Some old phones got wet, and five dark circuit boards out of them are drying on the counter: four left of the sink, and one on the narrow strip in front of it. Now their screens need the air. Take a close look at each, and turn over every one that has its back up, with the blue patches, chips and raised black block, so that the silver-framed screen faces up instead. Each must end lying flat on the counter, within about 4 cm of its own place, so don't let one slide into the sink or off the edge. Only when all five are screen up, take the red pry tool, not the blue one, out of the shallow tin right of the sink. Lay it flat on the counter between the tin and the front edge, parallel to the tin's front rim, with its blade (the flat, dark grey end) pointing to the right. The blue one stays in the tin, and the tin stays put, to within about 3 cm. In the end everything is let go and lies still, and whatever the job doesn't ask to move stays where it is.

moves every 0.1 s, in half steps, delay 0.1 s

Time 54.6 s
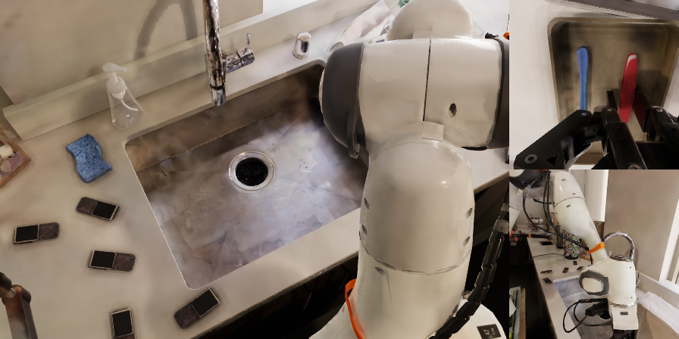C561 R600739409518598511442501581023e546598329

R498504504
R498504504
R498504504
R496504500
R496504500
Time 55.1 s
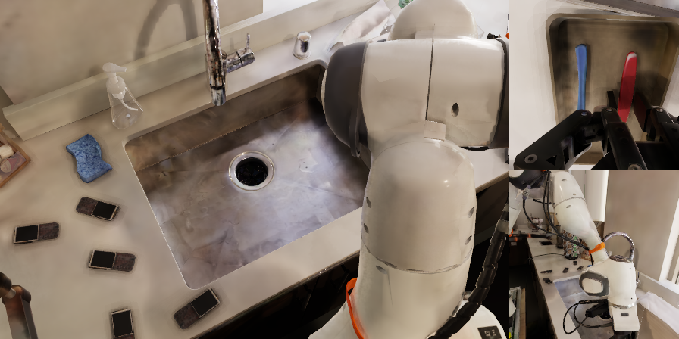C561 R600739410517598512441500580023e547599329

R496504498
R496504498
R496502498500500500476
R496498498500500500476
R496498496500500500479
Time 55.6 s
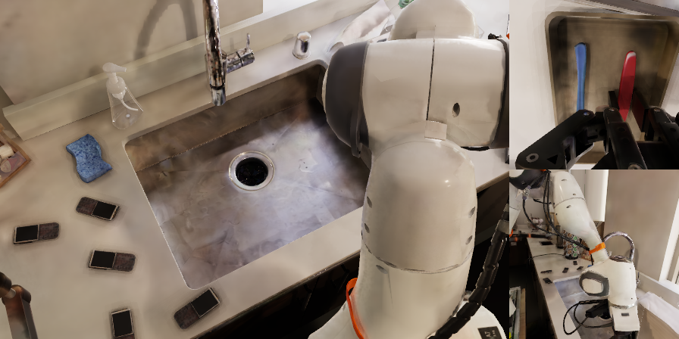C561 R600739410517598512440500580016e547599329

R496498496500500500487
R498478494500500500488
R500460490500500500488
R515438465
R528418439
R542426400498496502490
R547442372496494504490
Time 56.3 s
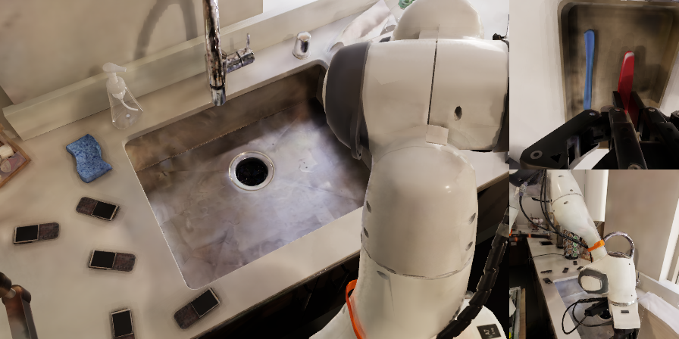C561 R604734409519597514440500580012e547596326

R545472360496494504490
R543494362498492504490
R528514395500494502490
R515524425
R498526460e526496491
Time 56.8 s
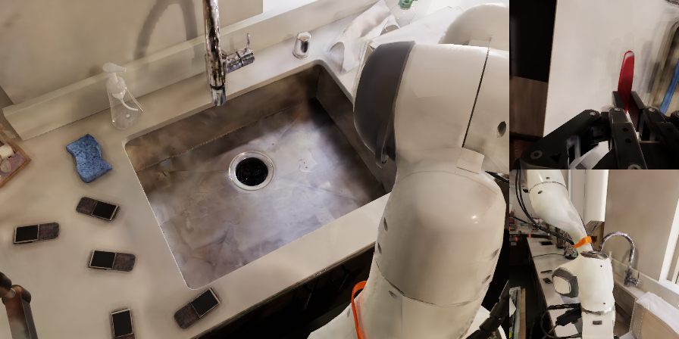C561 R615733388518598512438502578012e552590318

R491524480e520502499
R494520490
R500518492
R502512492
R502504494
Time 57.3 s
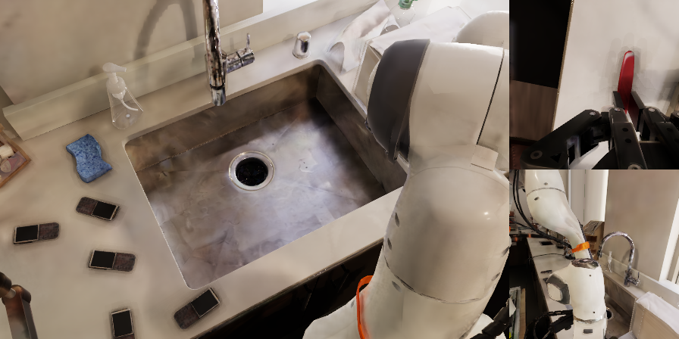C561 R614738385516598513437501578012e555591318

R502498496500500500518
R502496496500500500518
R502494498500500500518
R502494498500500500509
R502494498
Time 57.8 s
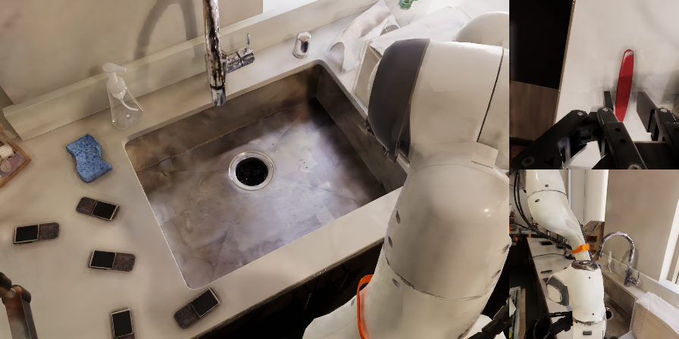C561 R614739385517598512437501578030e556591319

R502494498
R502494498
R502494498
R500494498
R500494498
R498496498
R496498498
R494500498
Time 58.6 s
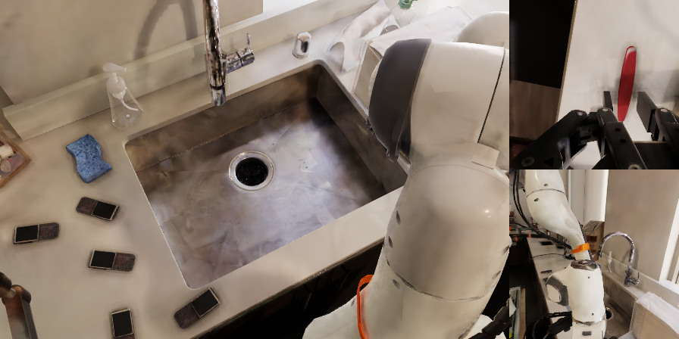C561 R615738385517598513437501578030e556591319

R494500496
R496500496
R498500496
R498500496
R498500496
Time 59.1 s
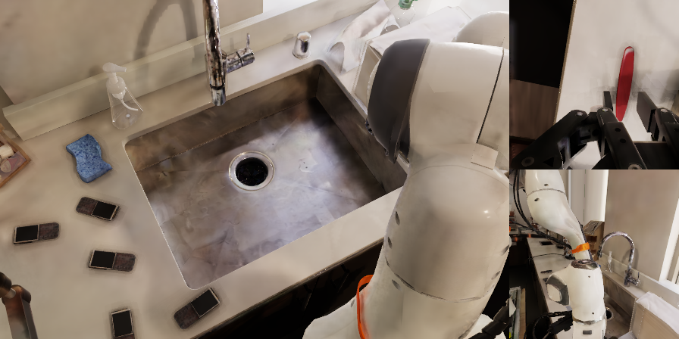C561 R615738385517598513437501578030e556591319

hold
hold
hold
R498490500
R500480500
R498452500
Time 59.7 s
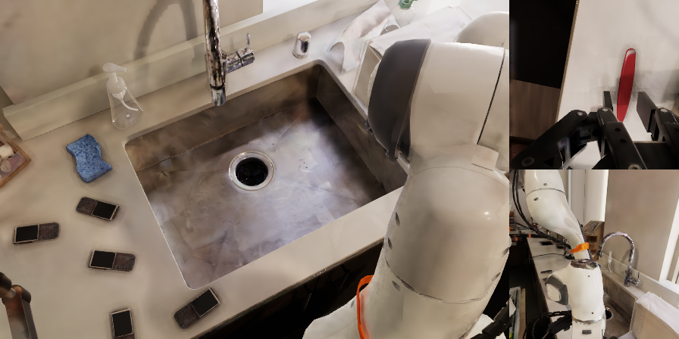C561 R615738384517598512436501577030e555590317

R498428500
R494400500
R490382500504504504500
R488388500504504504500
R486400499504504504500
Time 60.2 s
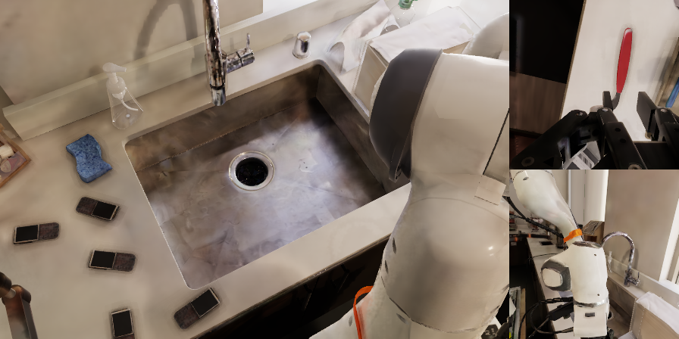C561 R616723384518598511436503576030e554585308

R488436498504506504500
R490464500504506504500
R492486504
R496496506
R498498508
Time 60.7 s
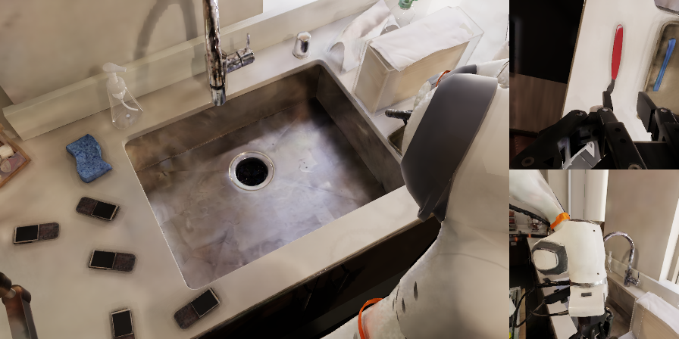C561 R615713383516598513436500577030e557580295

R500498510
R502498510
R504498508
R506498506
R506498506
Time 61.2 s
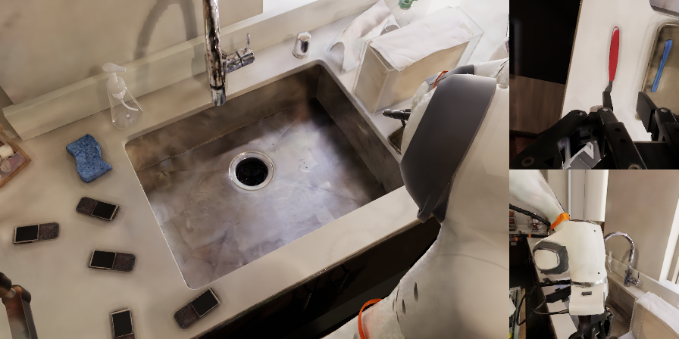C561 R614713384515598513437500578030e557580295

R506498506
R506498506
R506500504
R504502502
R504504500
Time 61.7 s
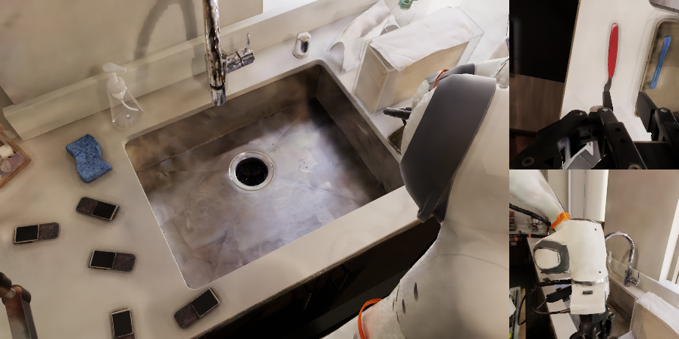C561 R614713384516598513438499578030e557580295

R502504500
hold
hold
hold
hold
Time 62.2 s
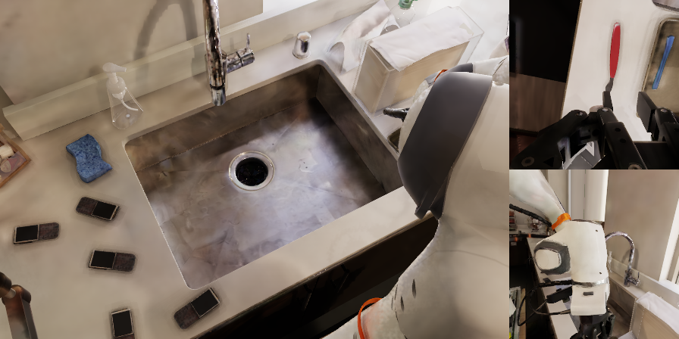C561 R614713384516598513438500578030e557580296

hold
hold
hold
hold
hold
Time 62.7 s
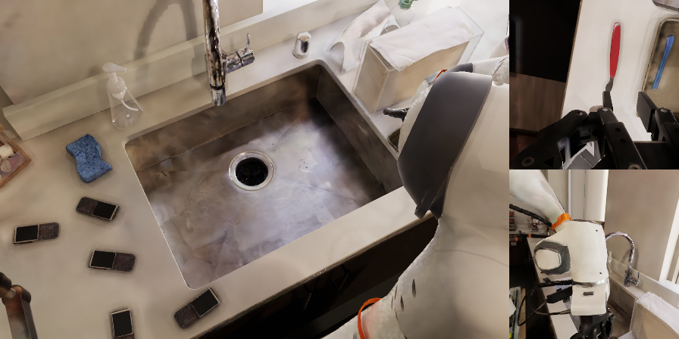C561 R615713384517598513438500578030e557580296

hold
hold
hold
hold
hold
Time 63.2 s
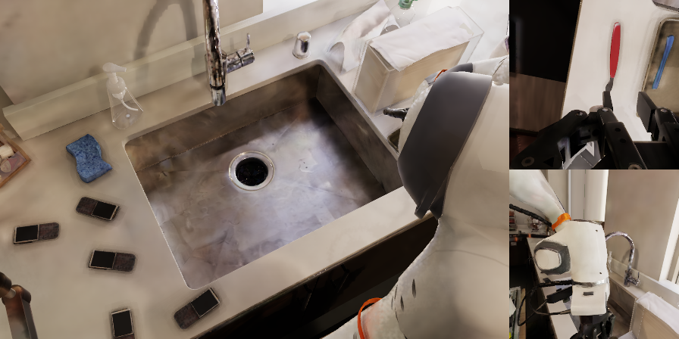C561 R615713384517598513438500578030e557580296

done
